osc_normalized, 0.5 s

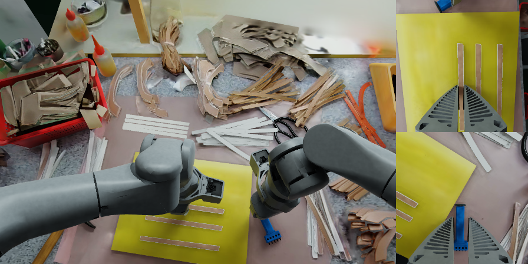R 496 -138 32, 1 1 -100, 39 -92 0, 31. L 500 66 36, 0 0 -100, -99 11 0, 10. Camera 316 -8 834, 45 6 -89, 5 -100 -4

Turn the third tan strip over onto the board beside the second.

[0.001, 0.003, -0.063, 0.000, 0.000, 0.001, 0.47, -0.004, 0.004, -0.020, 0.000, 0.000, 0.000, 0.90]
